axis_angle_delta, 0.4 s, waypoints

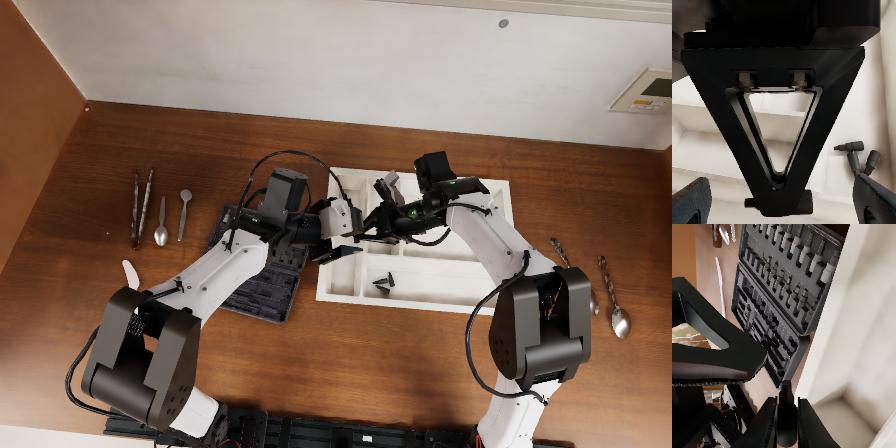R 374 6 136, -12 82 -56, 20 -54 -82, 11. L 368 18 150, 25 -80 -54, -97 -22 -12, 68. Camera 58 35 845, 43 3 -90, 10 -99 2

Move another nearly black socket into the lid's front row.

right position: -0.1 0.0 -0.1; rotation: -0.71 0.29 0.64 0.3; gripper: 0.5
left position: 0.4 0.1 -1.6; rotation: 0.71 0.64 0.30 2.4; gripper: 6.8
